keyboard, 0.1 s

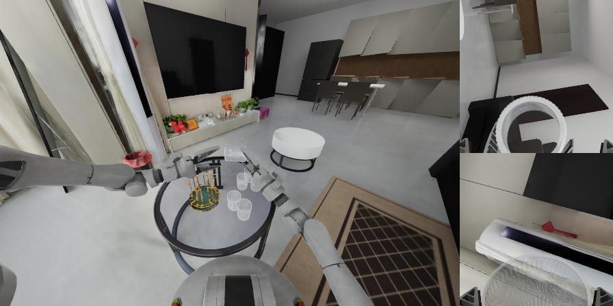R 57 348 530, -57 -37 74, 0 89 45, 86. L -59 347 509, 91 -7 42, 0 -98 -17, 97. Base. Camera 696, 0 54 84, 100 1 0

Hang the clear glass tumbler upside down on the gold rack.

R> r1 x15
